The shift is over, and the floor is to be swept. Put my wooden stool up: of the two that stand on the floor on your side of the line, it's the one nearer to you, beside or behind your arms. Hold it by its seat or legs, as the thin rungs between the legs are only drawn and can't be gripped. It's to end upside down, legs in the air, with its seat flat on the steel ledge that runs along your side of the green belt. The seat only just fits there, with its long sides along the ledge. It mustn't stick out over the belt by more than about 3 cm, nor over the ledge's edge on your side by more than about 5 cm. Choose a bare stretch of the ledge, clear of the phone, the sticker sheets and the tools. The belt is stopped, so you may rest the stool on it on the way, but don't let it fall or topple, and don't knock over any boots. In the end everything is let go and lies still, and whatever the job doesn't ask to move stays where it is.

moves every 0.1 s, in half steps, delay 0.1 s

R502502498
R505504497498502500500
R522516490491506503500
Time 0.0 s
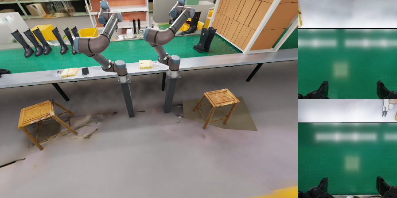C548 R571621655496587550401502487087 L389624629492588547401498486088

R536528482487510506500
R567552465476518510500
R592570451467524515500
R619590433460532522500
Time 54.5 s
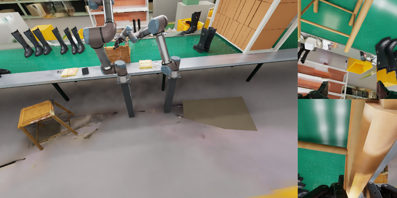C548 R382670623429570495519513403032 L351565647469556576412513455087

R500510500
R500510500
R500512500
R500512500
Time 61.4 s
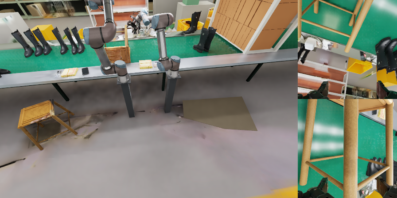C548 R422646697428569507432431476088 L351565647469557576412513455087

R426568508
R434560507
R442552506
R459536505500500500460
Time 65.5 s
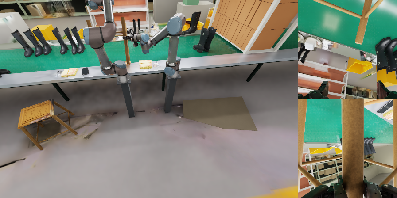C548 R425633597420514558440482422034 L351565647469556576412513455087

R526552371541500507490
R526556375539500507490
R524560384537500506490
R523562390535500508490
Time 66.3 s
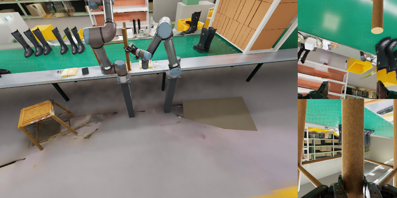C548 R429647571419493559441503419034 L351565647469556576412513455087

R510532455516500503490
R508526467512500502490
R506516479508502501490
R504510487
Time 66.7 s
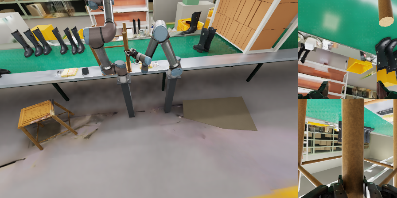C548 R430650567419489558441507420034 L351565647469556576412513455087

R503504492
R503502496
hold
hold
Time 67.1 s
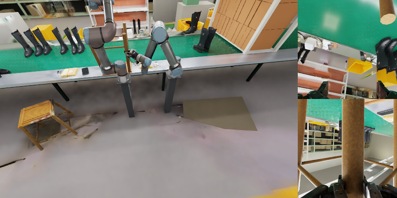C548 R430651566420489559440508420034 L351565647469556576412513455087

hold
hold
hold
R500500500500498500540
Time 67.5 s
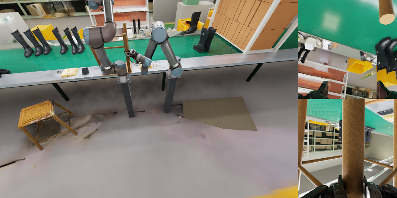C548 R430651566420488559440508420034 L351565647469556576412513455087

R500500500500498500540
R500500500500498500540
R500500498500498500540
R505502497500500500540
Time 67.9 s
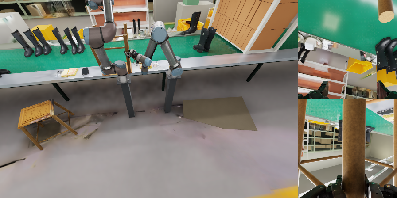C548 R431650566420488558441508420055 L351565647469556576412513455087

R509502493500500500529
R521504485500500500515
R530506479500500500510
R546508467500496500506
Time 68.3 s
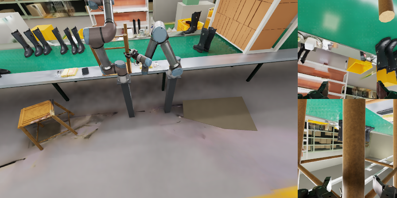C548 R433651564419488558441508420083 L351565647469556576412513455087

R558510457500494500500
R563510454500490500500
R563510454500488500500
R551508464500490500500
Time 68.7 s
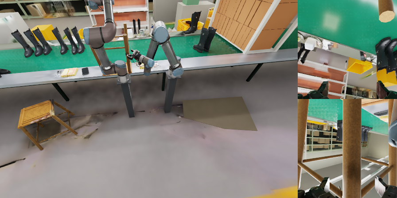C548 R439652560418488556443508418084 L351565647469556576412513455087

R537506472500492500500
R523504482
R512502490
R507502495
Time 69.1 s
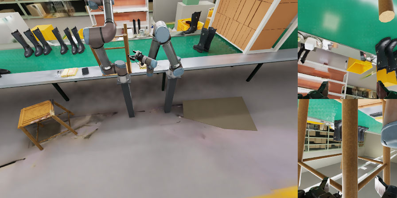C548 R443652557416488553446508416084 L351565647469556576412513455087

R503502496
hold
hold
hold
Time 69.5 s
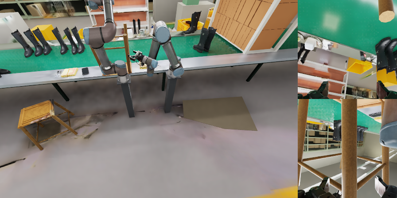C548 R443652556416488552446508416084 L351565647469556576412513455087

hold
hold
hold
hold
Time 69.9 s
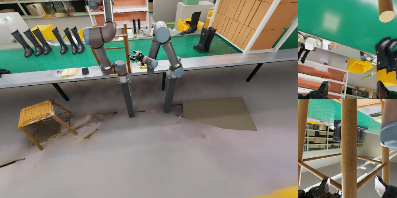C548 R443653556416488553446508416084 L351565647469556576412513455087

hold
hold
hold
hold
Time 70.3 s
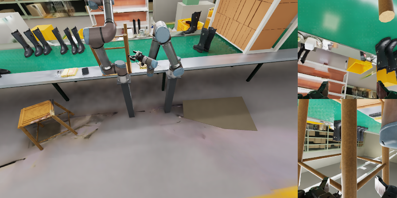C548 R443653556416488553446508416084 L351565647469556576412513455087

hold
hold
hold
hold
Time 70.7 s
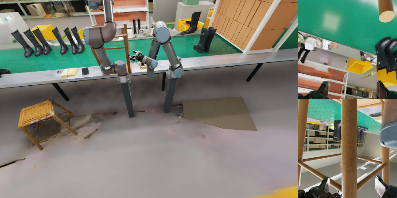C548 R443653556416488553446508416084 L351565647469556576412513455087

done
